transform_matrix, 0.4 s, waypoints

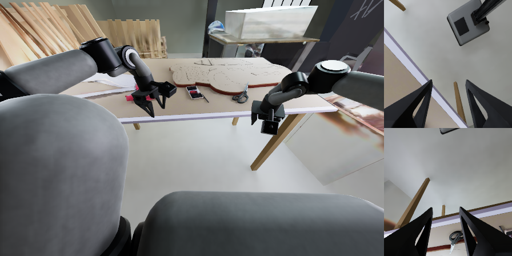R 436 -213 92, 15 -8 -99, 28 96 -4, 47. L 442 199 148, -9 -18 -98, -88 47 0, 59. Base. Camera 67 61 442, 69 1 -72, 2 -100 1
right matrix: -0.948 0.281 0.151 0.436 0.271 0.959 -0.082 -0.213 -0.168 -0.037 -0.985 0.092; gripper: 0.047
left matrix: -0.464 -0.881 -0.094 0.442 -0.862 0.473 -0.183 0.199 0.206 -0.003 -0.979 0.148; gripper: 0.059
base: 0.000 0.000 0.000

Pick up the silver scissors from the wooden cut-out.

right matrix: -0.948 0.281 0.150 0.436 0.272 0.959 -0.081 -0.213 -0.166 -0.036 -0.985 0.092; gripper: 0.048
left matrix: -0.464 -0.881 -0.096 0.441 -0.861 0.474 -0.183 0.199 0.207 -0.002 -0.978 0.148; gripper: 0.060
base: 0.020 0.001 -0.007
